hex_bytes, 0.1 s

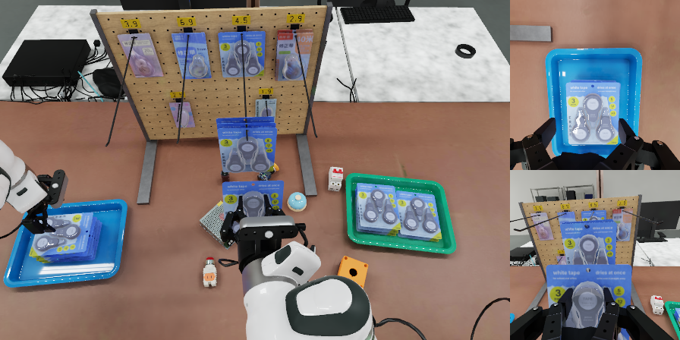R -2 612 320, -8 33 94, 100 3 8, 47. L -546 824 389, 0 100 0, 8 0 -100, 89. Camera 1010, 0 84 55, 100 0 0

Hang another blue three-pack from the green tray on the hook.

8387E488280381E7FFEAE80080080080080080001B
